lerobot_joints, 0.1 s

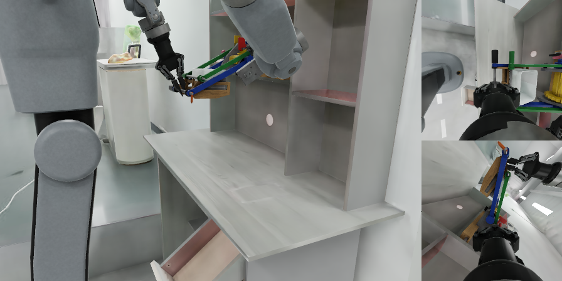R joints 20 33 -82 98 -51 6 36, 534 -28 389, 34 94 0, -56 21 80, 0. L joints -80 -77 117 -137 71 -30 14, 344 79 270, 37 -4 -93, 93 1 37, 10. Camera 25 -881 410, 38 88 -28, 92 -40 0
{"right_j1.pos": 19.7, "right_j2.pos": 32.9, "right_j3.pos": -81.5, "right_j4.pos": 97.9, "right_j5.pos": -51.3, "right_j6.pos": 6.0, "right_j7.pos": 35.9, "right_grip.pos": 0, "left_j1.pos": -79.7, "left_j2.pos": -76.6, "left_j3.pos": 116.7, "left_j4.pos": -137.2, "left_j5.pos": 71.4, "left_j6.pos": -30.2, "left_j7.pos": 13.8, "left_grip.pos": 10}

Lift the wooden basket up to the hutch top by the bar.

{"right_j1.pos": 19.7, "right_j2.pos": 32.9, "right_j3.pos": -81.5, "right_j4.pos": 97.9, "right_j5.pos": -51.3, "right_j6.pos": 6.0, "right_j7.pos": 35.9, "right_grip.pos": 0, "left_j1.pos": -84.2, "left_j2.pos": -74.9, "left_j3.pos": 114.8, "left_j4.pos": -138.5, "left_j5.pos": 70.1, "left_j6.pos": -32.4, "left_j7.pos": 10.7, "left_grip.pos": 0}
